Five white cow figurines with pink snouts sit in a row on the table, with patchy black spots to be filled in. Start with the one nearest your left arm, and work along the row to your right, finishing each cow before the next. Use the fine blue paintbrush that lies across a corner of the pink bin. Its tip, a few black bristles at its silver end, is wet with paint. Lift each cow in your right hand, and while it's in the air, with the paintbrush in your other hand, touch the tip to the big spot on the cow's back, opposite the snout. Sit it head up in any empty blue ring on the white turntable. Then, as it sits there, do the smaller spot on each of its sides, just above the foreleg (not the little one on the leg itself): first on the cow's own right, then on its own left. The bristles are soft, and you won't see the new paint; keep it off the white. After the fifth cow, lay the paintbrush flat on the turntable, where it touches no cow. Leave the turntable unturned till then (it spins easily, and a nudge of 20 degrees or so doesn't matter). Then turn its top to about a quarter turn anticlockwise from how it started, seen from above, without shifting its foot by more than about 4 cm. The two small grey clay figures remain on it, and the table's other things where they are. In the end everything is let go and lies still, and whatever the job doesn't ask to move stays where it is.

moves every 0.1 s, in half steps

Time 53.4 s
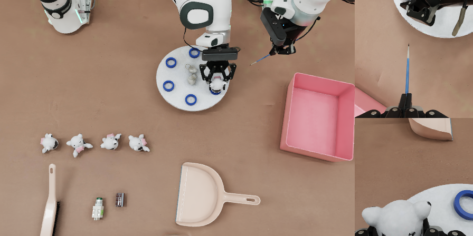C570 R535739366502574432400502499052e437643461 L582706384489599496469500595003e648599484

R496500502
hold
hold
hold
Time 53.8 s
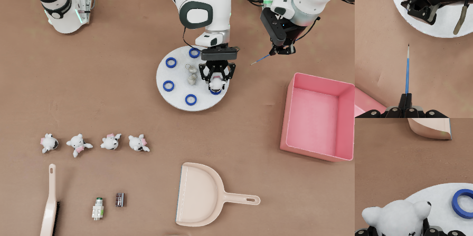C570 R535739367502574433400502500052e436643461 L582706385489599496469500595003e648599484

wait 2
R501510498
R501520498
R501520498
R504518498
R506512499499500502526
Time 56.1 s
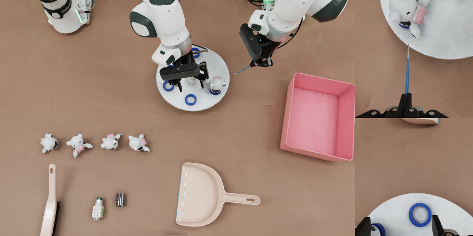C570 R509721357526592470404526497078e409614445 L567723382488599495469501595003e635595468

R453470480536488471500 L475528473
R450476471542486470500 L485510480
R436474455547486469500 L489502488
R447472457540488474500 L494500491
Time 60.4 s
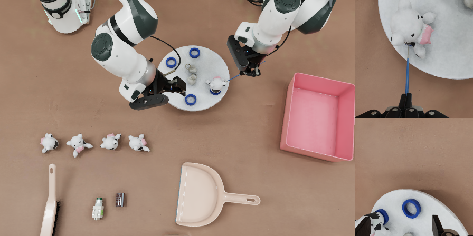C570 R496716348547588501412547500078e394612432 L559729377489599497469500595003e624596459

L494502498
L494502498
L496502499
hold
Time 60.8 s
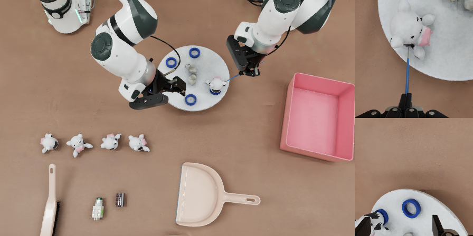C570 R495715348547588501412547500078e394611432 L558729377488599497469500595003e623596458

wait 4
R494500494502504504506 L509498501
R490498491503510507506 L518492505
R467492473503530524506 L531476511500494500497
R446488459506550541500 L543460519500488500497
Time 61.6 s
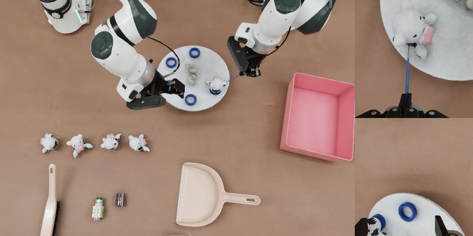C570 R492716346541591497409541509084e395611433 L559728377488599496467499594003e624596459

R429492445504570551500 L514436526499462502497
R448492453502556540500 L509440530499468502497
R438504441499566545500 L482428534497452501497
R424540430490580551500 L459424532496434499497
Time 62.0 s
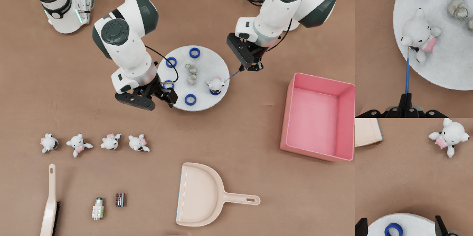C570 R481714340517598488411521540084e398611436 L556721379487599494446498584003e627595463

R442544436491562542500 L466438525497440498497
R443570428484570545500 L452434521494430498497
R467562442488548533500 L473448511495446497497
R450594428476560539500 L464452507495432497497
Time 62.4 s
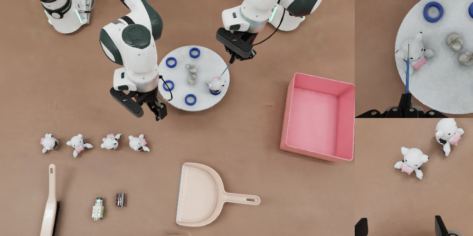C570 R471721333494598481426508567084e405616435 L546713382488599489421497561003e627595467

R468574440480542530500 L476464503496446495497
R449604429471558539500 L462462503494432494497
R466578443477542530500 L473472501494446494497
R461584440472542531500 L455484499494434494497
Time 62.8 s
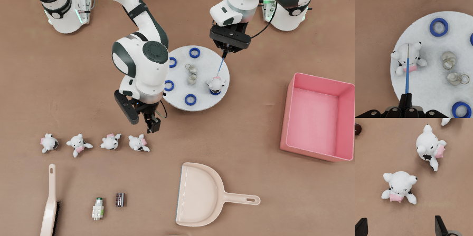C570 R464733327475594475445507583084e414625433 L538708385491598485405496532003e624595468

R481558453480526523500 L466496494494446494497
R472568452476530525500 L452506492496432492497
R481548461481522521500 L463508490496446492497
R485536466485516519500 L451520491496432492497
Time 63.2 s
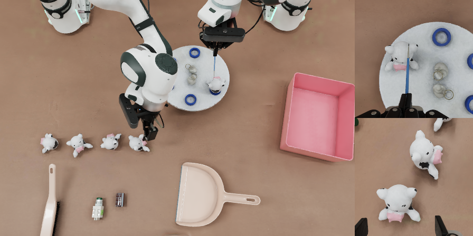C570 R460741323464589472457511589084e420632432 L529709387496598482400496500003e619595465

R495522475491508513500 L462520489496446492497
R497514479492504512500 L449532490494432491497
R498508482493502510500 L460526488494446491497
R496508485493502510500 L445544489492430490497
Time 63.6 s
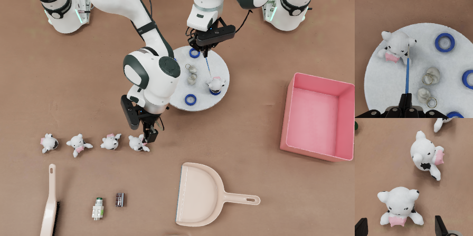C570 R459742322462588471459512590084e421635432 L521714389503598482405497467003e610597458

R497510486496502509500 L458536486494446491497
R497510486496500509500 L439556490493428488497
R497512486496500509500 L433564491493424488497
R497512486496500509500 L428572492493420488497
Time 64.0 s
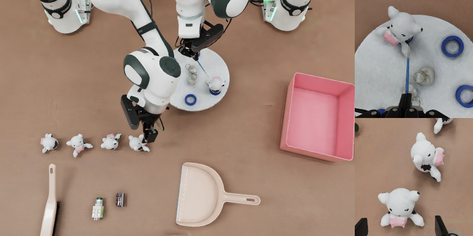C570 R459742321461587470459512590084e421635432 L512722390512598485424499435003e600602449

R499512487497500508500 L448560484492442490497
R500510490 L474542475492464490497
R500506493 L501518467491484492497
R501500496 L518496466491494492497
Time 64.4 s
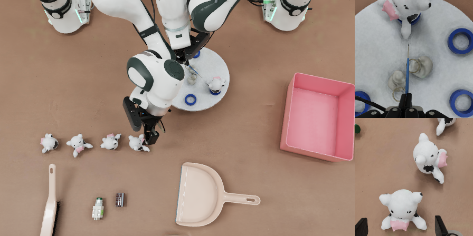C570 R459744320458585469458512590084e423638431 L505731391516598489439501420003e591608442

L523484470490498493497
R501494503 L521480476490500493497
R499496504 L521482480491502492497
R501498506 L520482482491502492497
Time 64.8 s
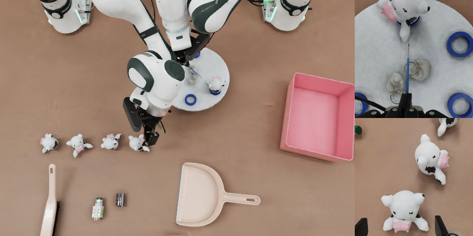C570 R459744319458585469458512590084e423639431 L505731389517598489440501420003e591608441

R500498507 L520484482491502492497
R500498507 L516484484492502494497
R500498507 L513488492495502497497
R500498507 L508492498
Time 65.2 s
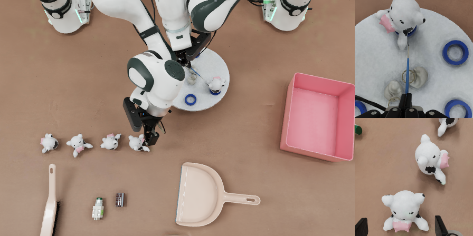C570 R459744319458585469458512590084e423639431 L507729387519597486440500420003e591608442

R500498507 L506496502
R498500506 L505498503
R497500505 L505502503
R495502504 L505504503
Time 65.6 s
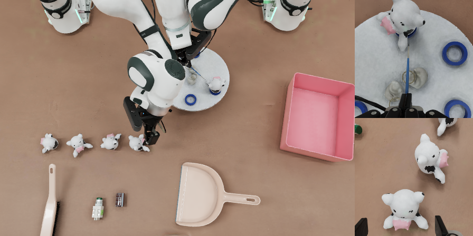C570 R460743320458585469458512590084e423638431 L507728387520597485439500420003e591608442

R495502504 L505504503
R496502502 L503502502
hold
hold
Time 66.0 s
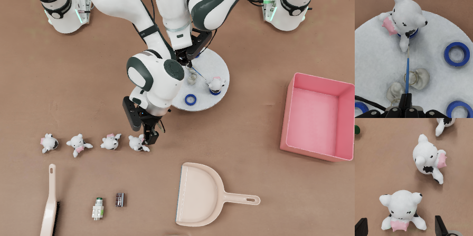C570 R459744320458586470459512590084e422638431 L508729387520597486439501420003e591608442

hold
hold
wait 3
L501506496
L506508492
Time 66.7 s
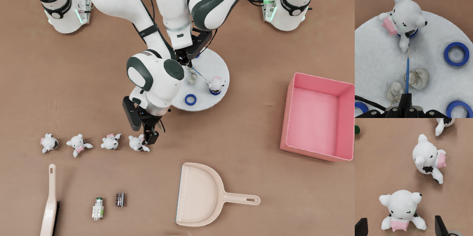C570 R459743320458586470459512590084e422638431 L508729387520597485439500420003e591608442

L514514483
L521516476
L519514479
L513510485
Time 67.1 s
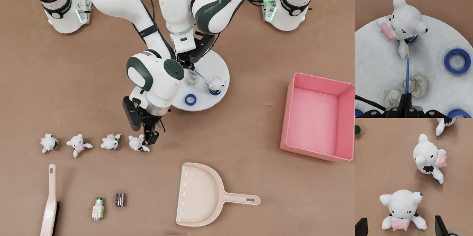C570 R459744320459586470459512590084e422638431 L510731385520597485441500420003e592608442

L506506492
L501502496
hold
hold
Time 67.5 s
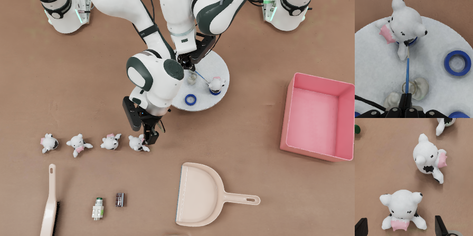C570 R459744320459586470459512590084e422638431 L511731384520597485440500420003e592608442

hold
hold
hold
hold
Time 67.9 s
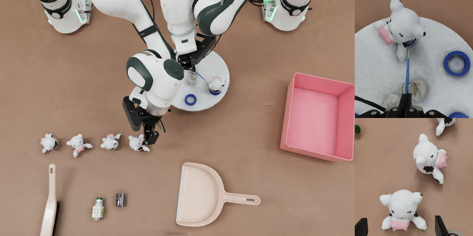C570 R459744320459586470458512590084e422638431 L511731384519597485439500421003e592608442

hold
hold
L504504498
L507506493
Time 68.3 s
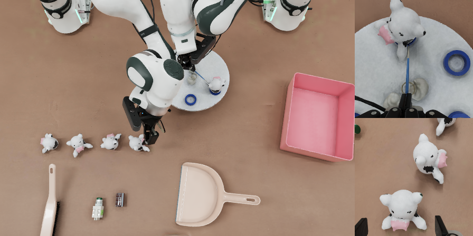C570 R459744320459586470458512590084e422638431 L511731384519597485439500421003e592608441

L507506493
L506506494
L504504498
hold
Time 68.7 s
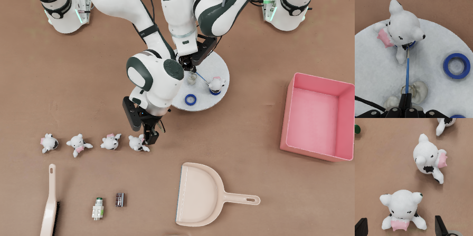C570 R459744320459586470458512590084e422638431 L512731383519597485439500420003e592608441

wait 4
R498510496 L492496504
R493518493 L486494510
R481554482 L466478525
R470586470 L448464537
R467602466 L452434535
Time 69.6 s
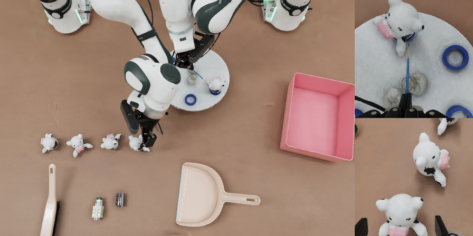C570 R456749318459586469458512590084e422640429 L508730386518597485438500422003e592607442

R469604464 L464410529
R484574474 L480386515501496498497
R498542484 L494368508501498498497
R511516491 L502376504503506499497
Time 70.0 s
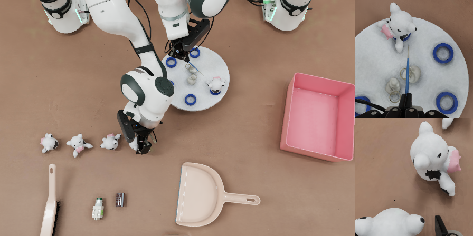C570 R450761315458585469458512590084e423646426 L505715386519597482436498423003e594606445

R519502493 L508392503506516499497
R516500494 L513430495507528497497
R513502495 L518462488507538497497
R508506498501502498460 L523486477507552497497
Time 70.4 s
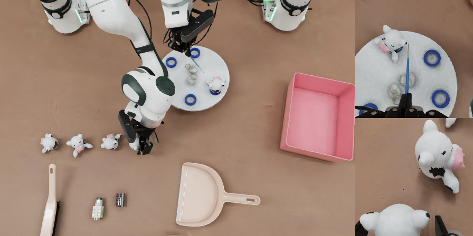C570 R452760314459585468457513590084e423646426 L506704383517596478424498435003e598603448

R504508501501504498460 L530500467505564496497
R502508501502504501460 L536504454501578498497
R500506500502502501460 L544502445497590498497
R500502500500502500460 L550498437494602498497
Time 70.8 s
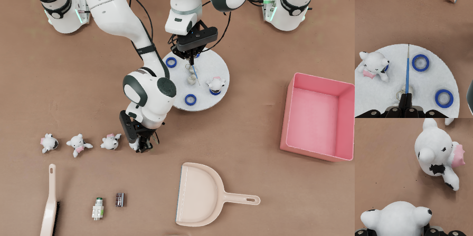C570 R453760314458586469458512590053e423647425 L509705374507596474404500472003e602601449

R500502500500500500460 L556494432492608497497
R500496500500500500460 L556494434493608500497
R498496499 L546492454494580501497
R500490500 L540494462498574503497
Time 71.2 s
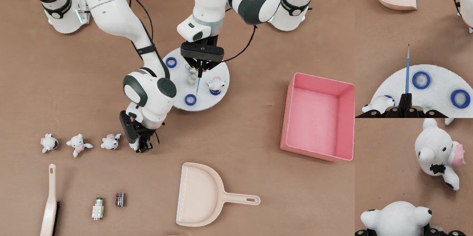C570 R453760314458586470459512590053e423647425 L517706362493595470403501524003e608599450

R500490500 L527494477499556502497
R500460500 L523494472501562503497
R499460502 L518492476499552504497
R499430502 L522492467499560504497
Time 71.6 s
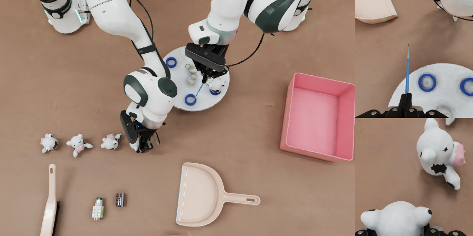C570 R454759314459586470459512590053e423647425 L520706357484595473416501555003e610599450

R495436504 L523492470499554504497
R500402510508486498490 L526494465501560506497
R498418513508484498490 L520494470501550506497
R503394521516476498490 L520496463501558506497
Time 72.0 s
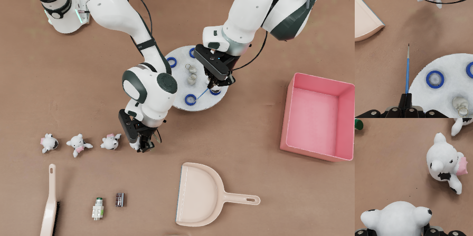C570 R455750312460586469454510588053e422643426 L525706351475595478437502578003e612599449

R497418527513482499490 L510496468501548506497
R512402539525458495490 L511496459503558507497
R527386552537434491490 L509498451504568508497
R540370563544410489490 L507500447506572509497
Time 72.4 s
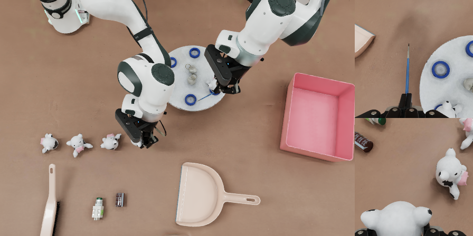C570 R460737314468590471434501575053e417635427 L530706346469594486466503594003e613599446

R544356571544398484490 L505500443506570509497
R546378575538390482490 L495500451507558507497
R546406579534386482490 L486500459509548508497
R546448579525384481490 L477498473509536508497
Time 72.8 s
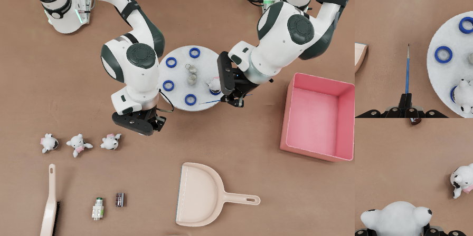C570 R469720321491598480404497527053e406623427 L535707339467594496496503600003e613602439

R549478574519384479490 L475496480508526510497
R551494568510384475490 L473494489508516510497
R552496566502382472490 L475492495508510510497
R552492566494384469490 L476490500509504508497
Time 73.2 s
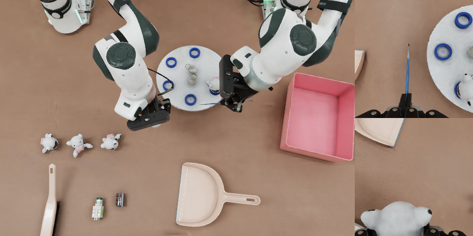C570 R479720328515598489406511467053e399619426 L535707337466594499505503600003e612603436

R551486568488384468490 L476490500509502508497
R550482570479386467490 L474492502509502508497
R550482570473388465490 L473494501507500507497
R545482566469398467490 L461504500506500506497
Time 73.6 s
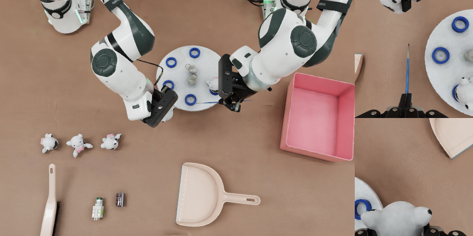C570 R489720334539592497445521419053e394618423 L533706337464593501506501600003e612604435

R538484565466408468490e448480494 L452514499
R525488553472434477490e458482498 L448518501
R513490542480456484490 L450518500
R503496531487476494490 L462514496
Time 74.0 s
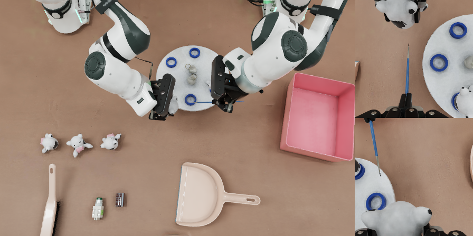C570 R493718339551586502478515404053e388617421 L527709338463593503508500600003e611605433

R502498526492488497490 L473508494
R502500523494494498490 L483502493
R502500523 L488500492
R498500521 L490498493
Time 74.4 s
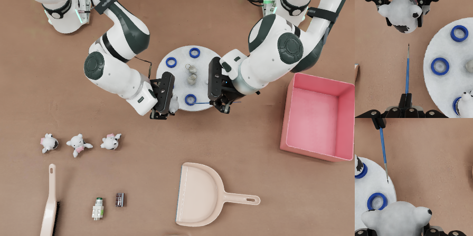C570 R494718339552585502481514403053e388617421 L525709338462593503507499600003e610606431

R498500521 L491500496
R497500519 L495502497
R494496515 L499504497
R492492509 L502504497
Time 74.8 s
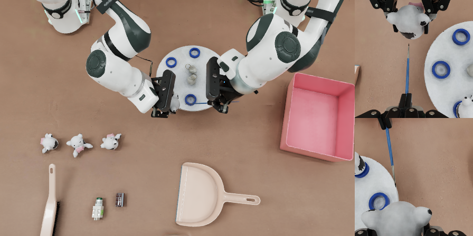C570 R495719341552585502482513403053e388617421 L524709338462593503506499600003e609606431

R491490506 L504502498
R493492503 L504500498
R496496502
hold
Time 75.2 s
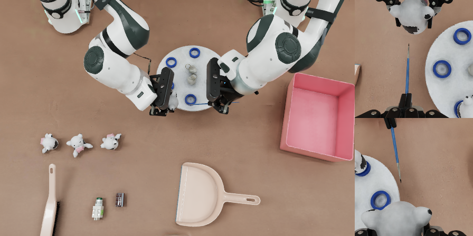C570 R493718342552586501482512402053e387615422 L524709337462593502505500600003e609606431

hold
R502504497
R502502497
R502502497
R502502497
R502502497
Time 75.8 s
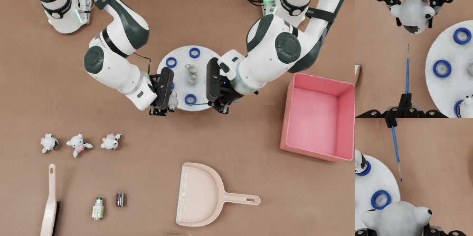C570 R493718342552586501482512402053e387615422 L524709337463593502506500600003e609606431

R502502497
R502502497
R502502497
R502502497
R504502498
R504502498
R504502498
R504502498
R504502498
R504500498
R502500497
hold
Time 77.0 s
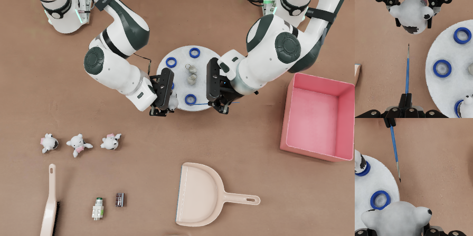C570 R493718342552585501482512402053e387615422 L524709337463593502506500600003e609606431

hold
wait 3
L493502503
L486504503
L470510501
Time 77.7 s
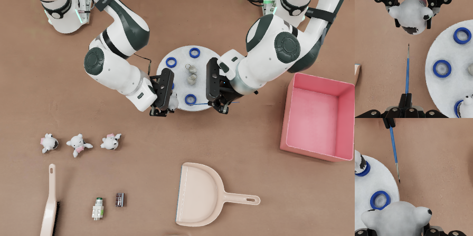C570 R494718342552585501482513402053e387615422 L524709338463593502505500600003e609606431

L457514500
L459514496
L467514492
L477510487
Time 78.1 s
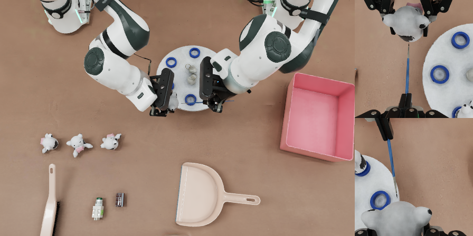C570 R494718342552585501482513402053e387615422 L520710339464593503506499600003e608607430

L486508485
L489506488
L491504489
L491504489
